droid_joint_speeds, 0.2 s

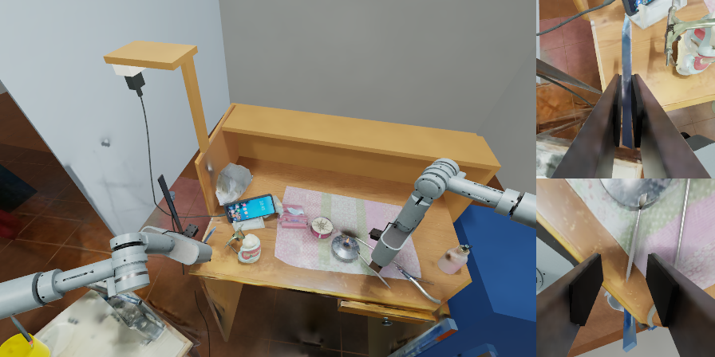R joints 14 58 5 -74 75 79 -2, 659 -319 85, 1 2 -100, 70 -71 -1, 43. L joints 3 64 -11 -97 -32 67 -52, 700 195 94, 48 -19 -86, -37 -93 0, 8. Base. Camera 301 0 757, 72 0 -69, 0 -100 0

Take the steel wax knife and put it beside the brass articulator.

[-0.16, -0.15, -0.08, -0.11, -0.11, -0.18, 0.58, 0.50, 0.00, 0.00, 0.00, 0.00, 0.00, 0.00, 0.00, 1.00, 0.000, 0.000, 0.00]
